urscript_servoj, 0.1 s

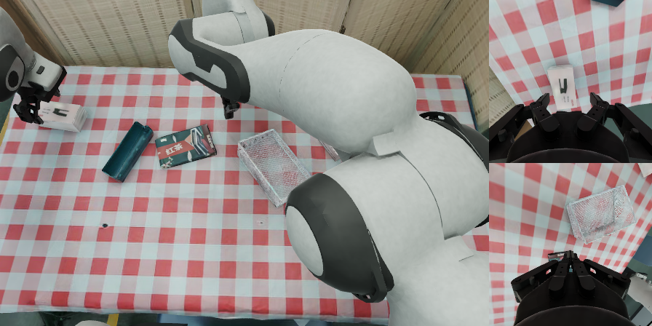R joints 18 37 7 -86 3 110 52, 583 42 147, -25 2 -97, -93 -29 24, 1. L joints 49 39 -30 -99 38 132 58, 613 537 100, -1 16 -99, -97 22 4, 85. Camera 145 -18 869, 38 2 -92, 3 -100 -1
servoj([0.3175, 0.6470, 0.1279, -1.5043, 0.0504, 1.9235, 0.8990]) # right
rq_move(251) # right
servoj([0.8591, 0.6806, -0.5273, -1.7334, 0.6549, 2.2993, 1.0069]) # left
rq_move(1) # left

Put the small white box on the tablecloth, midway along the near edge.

servoj([0.3394, 0.7230, 0.1142, -1.4050, 0.0076, 1.8933, 0.9000]) # right
rq_move(255) # right
servoj([0.8273, 0.7111, -0.4994, -1.6935, 0.6542, 2.3190, 0.9252]) # left
rq_move(0) # left
